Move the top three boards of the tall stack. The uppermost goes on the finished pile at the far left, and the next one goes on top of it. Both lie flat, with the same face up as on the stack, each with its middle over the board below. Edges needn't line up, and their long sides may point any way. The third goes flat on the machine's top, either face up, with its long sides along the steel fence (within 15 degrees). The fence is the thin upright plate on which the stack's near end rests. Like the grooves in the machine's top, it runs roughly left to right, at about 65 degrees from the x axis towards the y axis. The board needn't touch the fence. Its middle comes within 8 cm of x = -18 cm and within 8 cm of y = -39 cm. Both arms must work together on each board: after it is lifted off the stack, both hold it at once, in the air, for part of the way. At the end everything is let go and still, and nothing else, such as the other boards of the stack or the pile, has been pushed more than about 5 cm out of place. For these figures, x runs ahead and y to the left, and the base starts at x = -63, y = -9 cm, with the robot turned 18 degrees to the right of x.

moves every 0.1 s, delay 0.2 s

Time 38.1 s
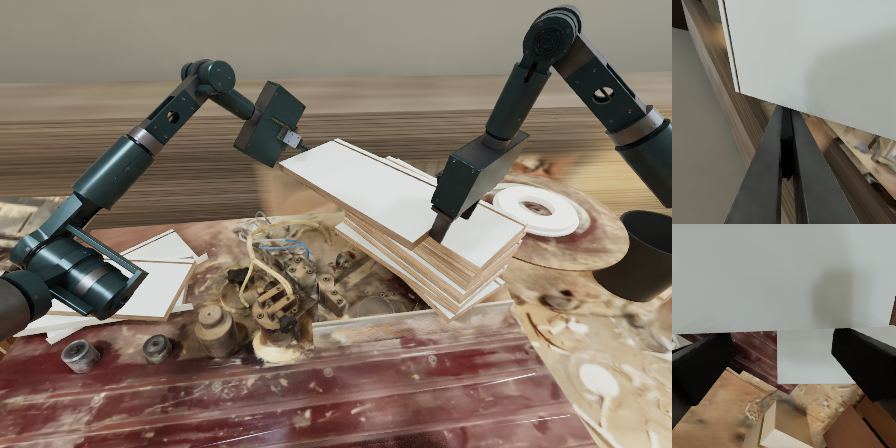C539 R551589356490599512572499569080e624562319 L485588426556569546450572452000e408574324 E500539

R498499502 L504499498 B500519517
R498499502 L504499498 B500519517
R499499501 L503499498 B500519517
R499499501 L503499498 B501519516
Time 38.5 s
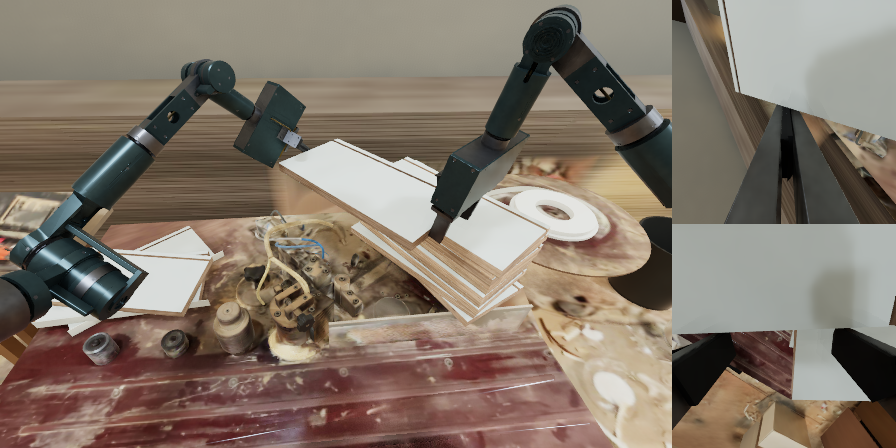C539 R551589356490599512572499569080e624562319 L485588426556569546450572452000e408574324 E500539

R498499502 L503499498 B501519516
R498499501 L504499497 B501519516
R498499501 L504500497 B500519516
R498499502 L503500498 B500520517
